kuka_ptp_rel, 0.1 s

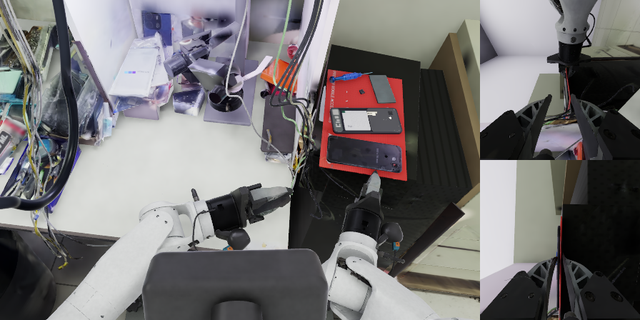R joints -101 -44 52 -104 153 -55 41, 434 -316 117, 93 -37 0, 0 0 -100, 15. L joints 86 -66 -53 -95 72 -36 7, 368 -113 151, 31 -95 0, 0 0 -100, 39. Camera -3 1 872, 53 -3 -85, -2 -100 2

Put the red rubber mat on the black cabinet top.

R: PTP_REL {A1 -0.15, A2 0.02, A3 0.05, A4 -0.14, A5 -0.01, A6 -0.04, A7 0.00}
R: GRIP(16.2)
L: GRIP(39.4)
